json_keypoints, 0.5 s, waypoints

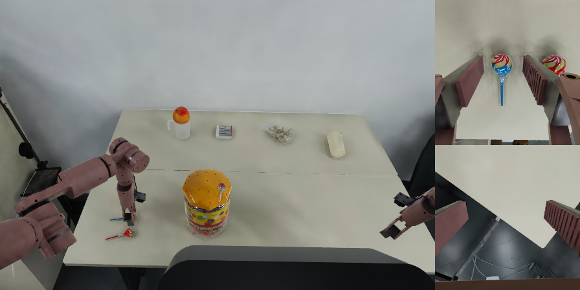R 386 -444 215, 28 1 -96, 61 -78 17, 81. L 522 330 23, -1 6 -100, -100 -9 0, 46. Camera -80 49 935, 73 -1 -68, 1 -100 2
{"right": {"points": [352.9, -445.0, 330.5, 355.3, -404.4, 206.7, 416.6, -483.2, 223.5]}, "left": {"points": [522.5, 322.4, 142.4, 488.9, 327.0, 22.7, 554.3, 333.1, 22.6]}}

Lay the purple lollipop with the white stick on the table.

{"right": {"points": [352.8, -444.9, 330.5, 355.2, -404.2, 206.8, 416.6, -483.0, 223.5]}, "left": {"points": [521.1, 324.5, 152.7, 486.8, 329.0, 32.9, 553.8, 335.3, 32.9]}}
